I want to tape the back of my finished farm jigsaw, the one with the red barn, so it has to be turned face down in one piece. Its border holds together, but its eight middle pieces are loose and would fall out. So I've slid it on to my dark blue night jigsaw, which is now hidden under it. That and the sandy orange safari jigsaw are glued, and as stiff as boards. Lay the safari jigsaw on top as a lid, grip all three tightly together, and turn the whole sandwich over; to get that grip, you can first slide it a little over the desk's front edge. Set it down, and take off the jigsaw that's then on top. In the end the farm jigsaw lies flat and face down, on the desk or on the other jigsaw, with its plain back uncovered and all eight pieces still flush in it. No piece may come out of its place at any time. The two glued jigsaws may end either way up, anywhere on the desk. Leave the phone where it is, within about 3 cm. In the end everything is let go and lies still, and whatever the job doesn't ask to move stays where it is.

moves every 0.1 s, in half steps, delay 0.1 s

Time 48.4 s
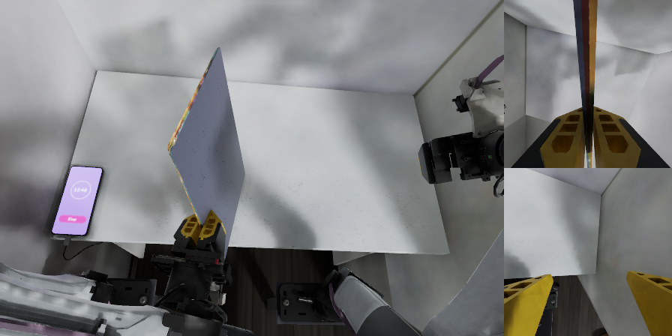C566 R598604304527587541593466510094 L498623282516520597405530509006

L526534492501490394495
L526542492501492400495
L527550490501494404495
L527556490504496408495
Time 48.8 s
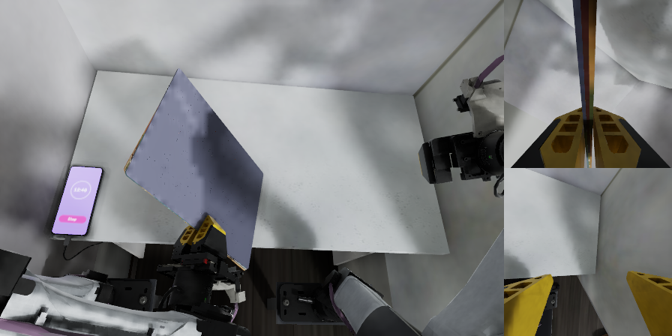C566 R598604304528587541593465510094 L497632283512518598422563498006

L531562488504496408495
L529574488504494412495
L525580486504492414495
L519590487504488416495
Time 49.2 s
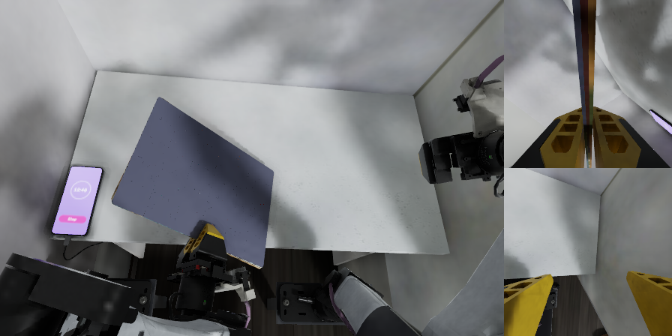C566 R598604304528587541593465510094 L497644282509514599445584493006

L513598487502484418495
L511596487503482422495
L507592487503482426495
L503580490504484436495
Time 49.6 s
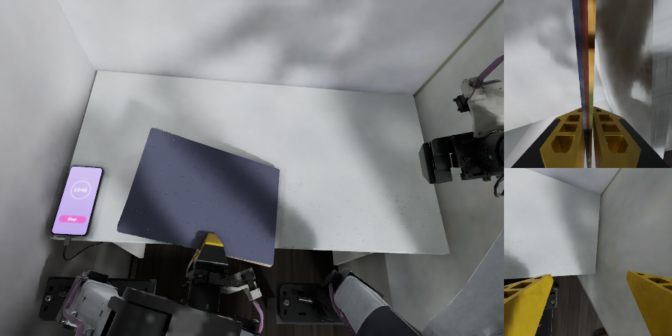C566 R598604304528587541593465510094 L499660281504508600473596493006

L497570490504484446495
L495552492503490460495
L496542494504492474495
L494534496505496486495
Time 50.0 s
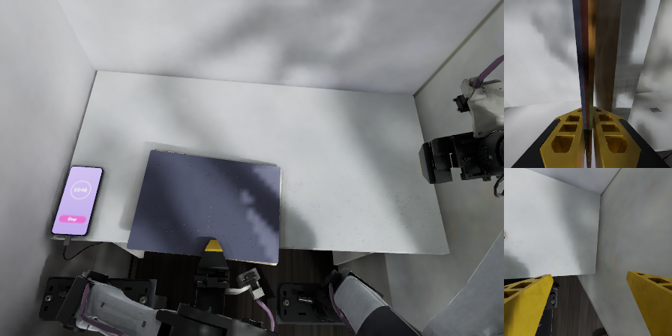C566 R598604304528587541593465510094 L500670280500506600496600494006

L494532496505496492495
L492526497504498496495
L492520495
L492522495500498498514
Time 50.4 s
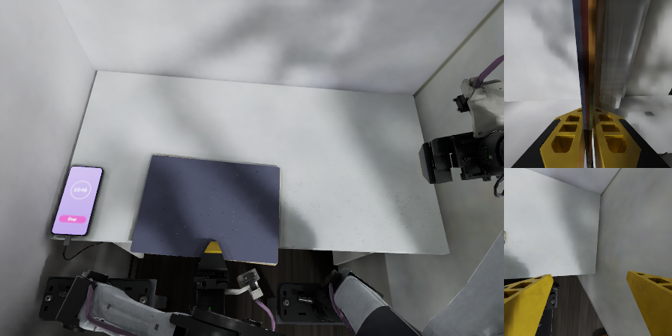C566 R598604304528587541593465510094 L500673280500505600501600495006

L492526495500496496508
L492534495495496490505
L490544495493494484500
L490546495493492480500
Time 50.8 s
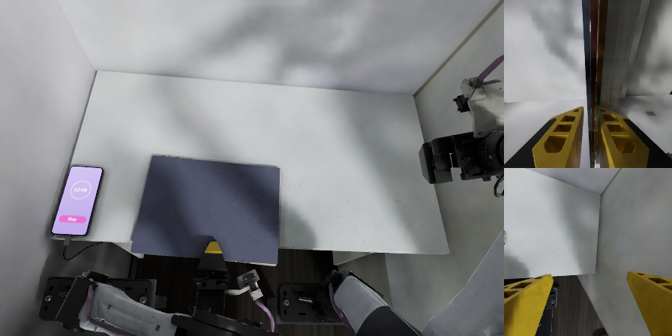C566 R598604304528587541593465510094 L500674280500504600500600496014

L490548495491492479500
L490542497493492482500
L490536497495492486500
L490532497495492488500
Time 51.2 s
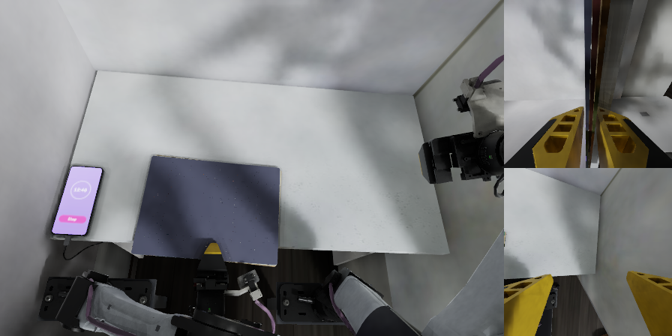C566 R598604304528587541593465510094 L500676279500506600504600494014

L490532497495494488500
L490532497495494488500
L490532497495494488500
L488530497495494490500
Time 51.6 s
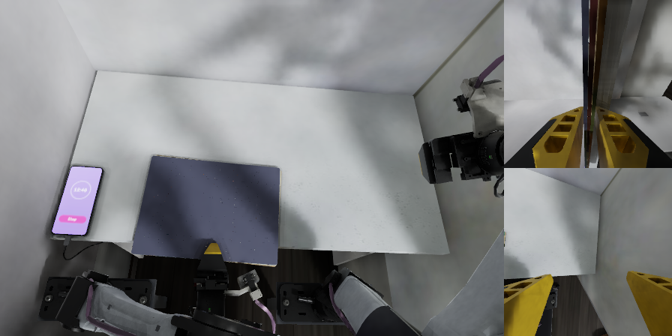C566 R598604304528587541593465510094 L500676279500506600505600494014

L488530497495494490500
L488528497497494490500
L488528497497494490500
L488528497497494490500
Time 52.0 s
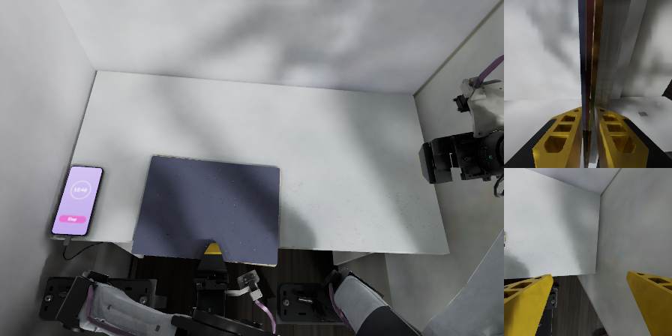C566 R598604304528587541593465510094 L500676279500507600505600493014

L488528497497492490500
L488528497497494490500
L488528497497494490500
L488528497497494490500
L488528497497494490500
L488528497497494490500
L490526497495494488500
L490526497495492486500
L490526497495492486500
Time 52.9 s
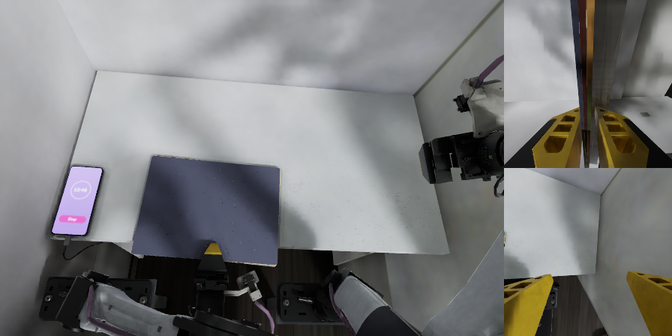C566 R598604304528587541593465510094 L500676279501506600503600494014

L490526497495492486500
L489526491495492486500
L491526483495492486500
L490528473495492486500
L490528465495492484500
L491528463493492484500
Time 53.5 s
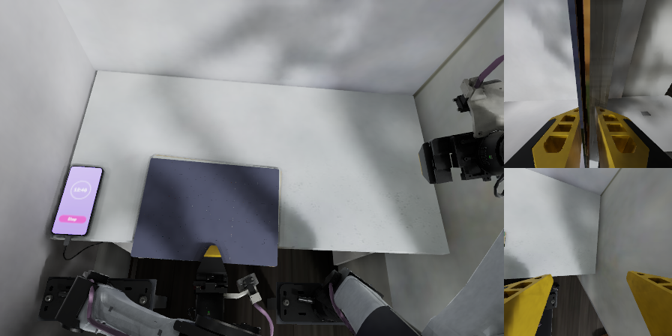C566 R598604304528587541593465510094 L500676277501505600502600495014

L492526464493492482500
L492526470493492482500
L492528476493492484500
L492528478495492484500
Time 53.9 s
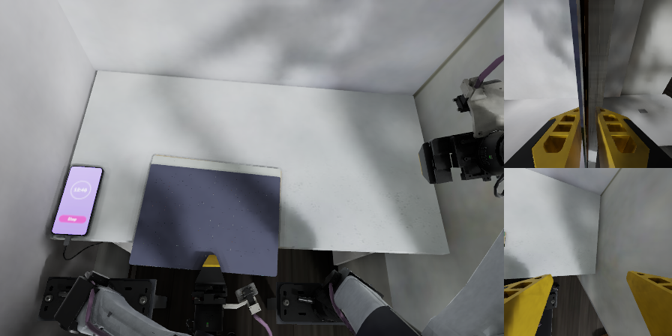C566 R598604304528587541593465510094 L499676273501506600502600494014

L494528478495492484500
L494530476493494484500
L494532476493494484500
L495530482493494484500
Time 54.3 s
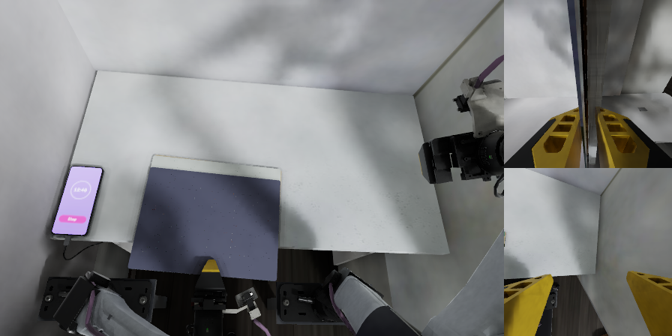C566 R598604304528587541593465510094 L499676270500505600502600495014

L495532488493494484500
L495532490493494482500
L497534492493496482500
L500500500500500500500
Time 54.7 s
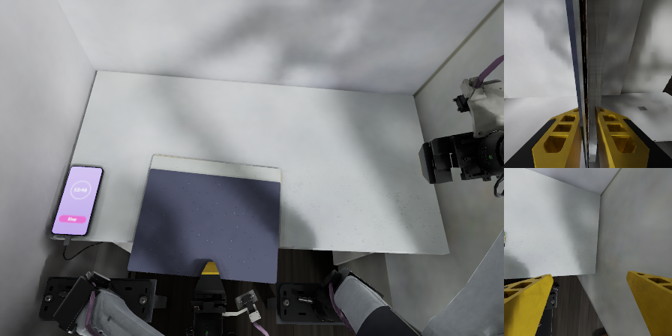C566 R598604304528587541593465510094 L499676270499504600502600496014

hold
hold
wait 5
L500496498502500500486
L500490496502500500486
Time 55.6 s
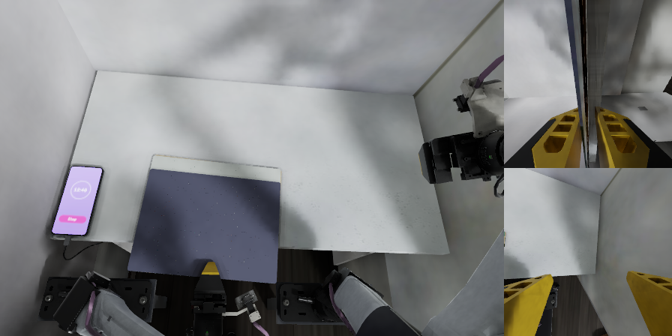C566 R598604304528587541593465510094 L499676270500504600500600496009

L500498496
L500504496
L500504506500498498500
L499506518
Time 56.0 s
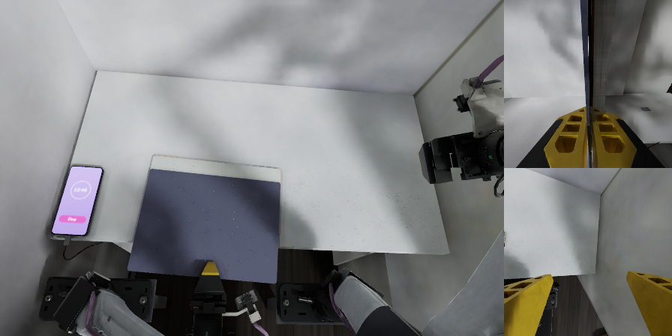C566 R598604304528587541593465510094 L499675270500502600501600498002

L500506530
L501506538502500500499
L503508538
L502508530
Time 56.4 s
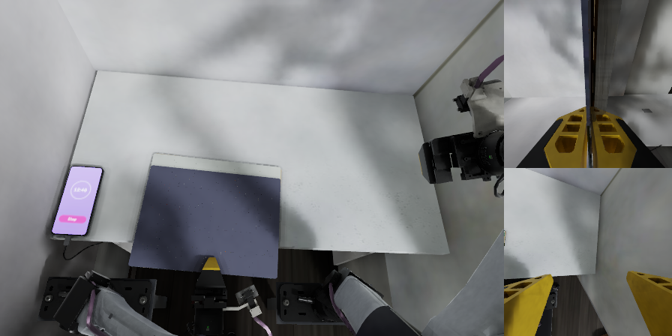C566 R598604304528587541593465510094 L499674273499502600501600498002

L500510524
L500512524
L500512526
L500512526
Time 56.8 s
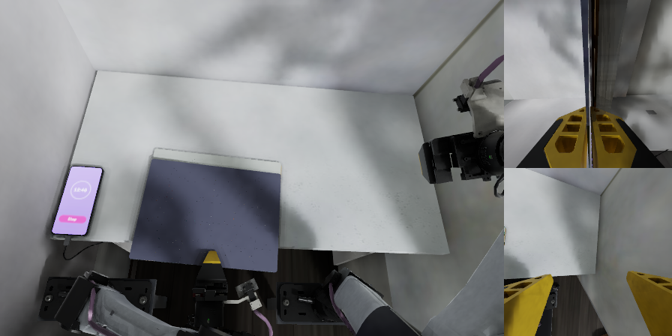C566 R598604304528587541593465510094 L499674276500501600499600499002

L500514526498498494499
L501514520497498492499
L501516516497498492499
L501516512497500490499
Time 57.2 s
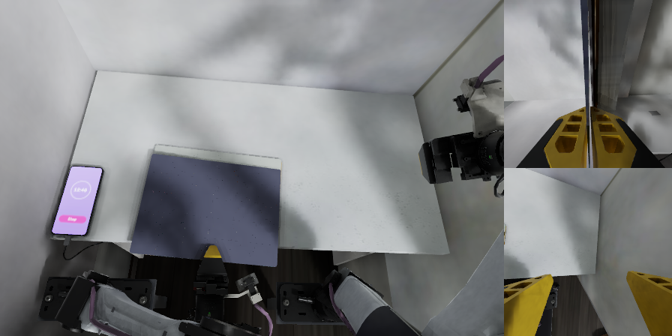C566 R598604304528587541593465510094 L499674278500500600497600500002

L499516510497500490499
L501516510497500490499
L501516508497500490499
L501516508497498490499
L501516508497498490499
L499516510497498490499
L497516510497498492499
L498508502496498494499
L497502492494498496499
L502476494488502497499
L504450496482506501499
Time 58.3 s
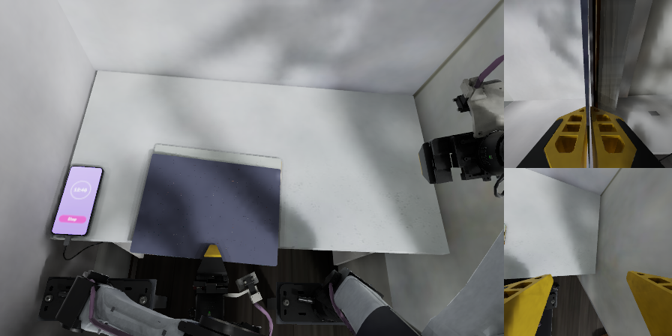C566 R598604304528587541593465510094 L499673278500501600499600499002

L506422500476506506499
L514410499472508508499
L518416503471510512499
L522426504473512514499
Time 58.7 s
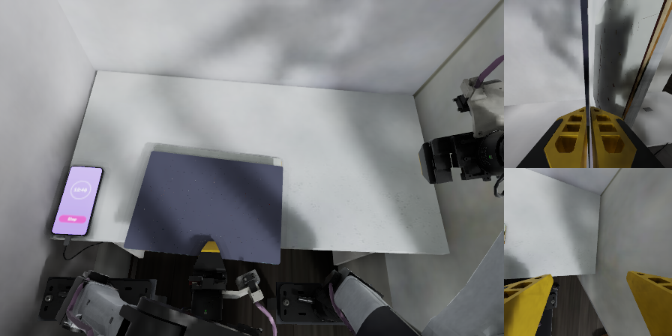C566 R598604304528587541593465510094 L499661278502515599502599485002

L525438508475512516499
L527444512477514516499
L535448516477516514499
L543448517479520509499
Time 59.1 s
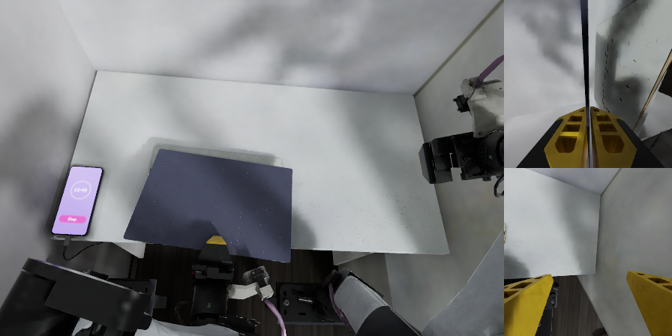C566 R598604304528587541593465510094 L502651279506530595499595470002

L553450518480522507499
L564450520482526505499
L576448523484528501499
L588444526486532495499
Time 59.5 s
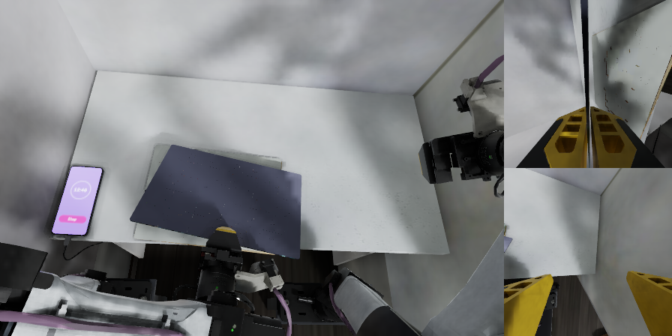C566 R598604304528587541593465510094 L506645282511544589490590457002

L602440529489538491499
L612438532493542486499
L621440538499546482499
L625438539503548480499
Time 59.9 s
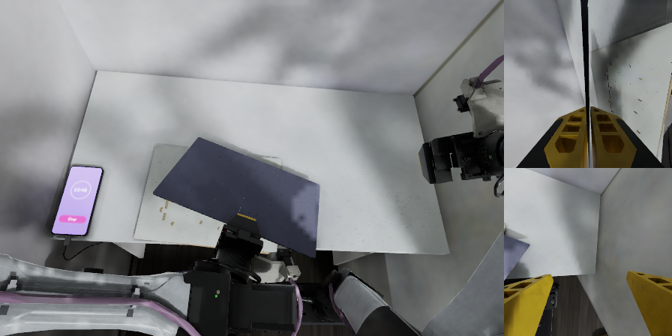C566 R598604304528587541593465510094 L515643286521553582478584451002

L609440533506540476499
L607444533510542473499
L611448538512544473499
L595454536512534473499
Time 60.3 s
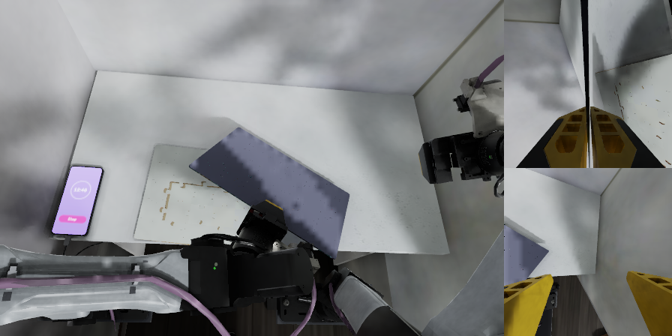C566 R598604304528587541593465510094 L527641291538555575470584454002

L599458537514538471499
L605458539516542469499
L589454534514534469499
L593454538518536465499
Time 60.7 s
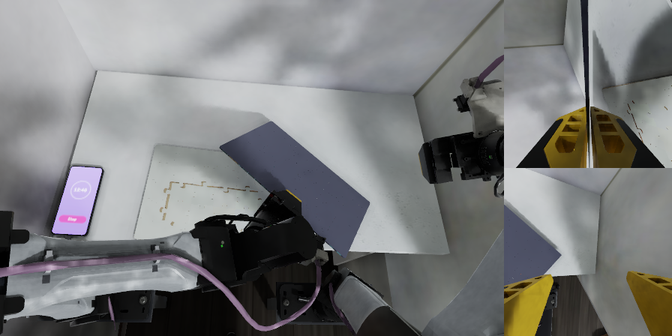C566 R598604304528587541593465510094 L537644297550554567463584461002

L601450537519542461499
L611458546521548456499
L612460550523550454499
L614454548525552450499
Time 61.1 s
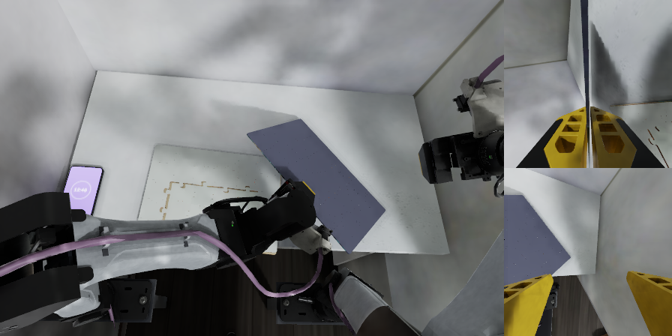C566 R598604304528587541593465510094 L546649303563552558460586468002

L613446546526552448499
L594436530523542452499
L580448527519538457499
L570460527517532461499
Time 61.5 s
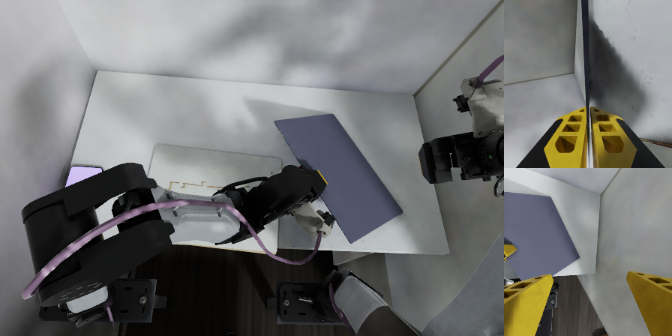C566 R598604304528587541593465510094 L557655311577542547463591479002

L567472535517528461499
L552470532514522465499
L537476519510516471499
L527478508506510478499
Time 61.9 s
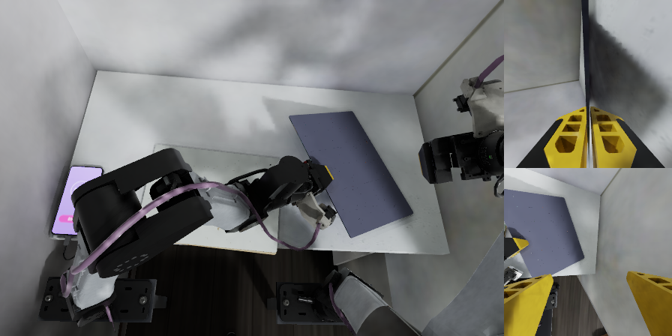C566 R598604304528587541593465510094 L563659316585534541469594486002

L522484504505506482499
L518488505503504484499
L516488505503502486499
L514492505503502488499
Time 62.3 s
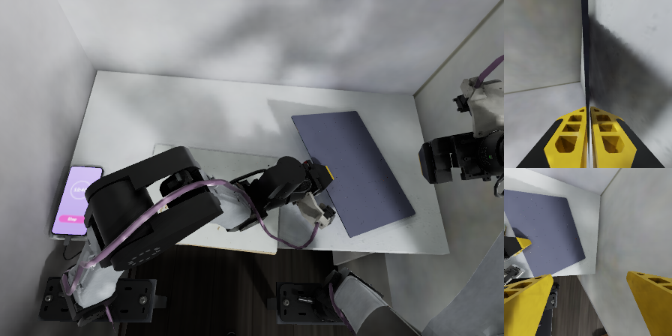C566 R598604304528587541593465510094 L564661316586532540471595487002

L512496505501502488499
L512500505501502490499
L510504503499502492499
L510508501500502494499
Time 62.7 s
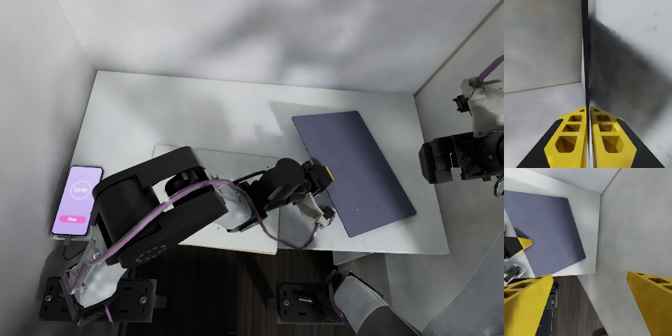C566 R598604304528587541593465510094 L564661316587530540473595488002

L508506501498502494499
L508506501498502494499
L508504503
L508504501
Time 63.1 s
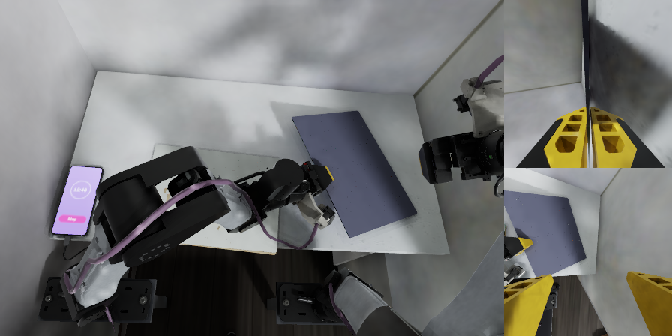C566 R598604304528587541593465510094 L564662316587529540473596488002

L508504501
L508502501
L508502501
L508502501
L508502501
L508502501
L506502502
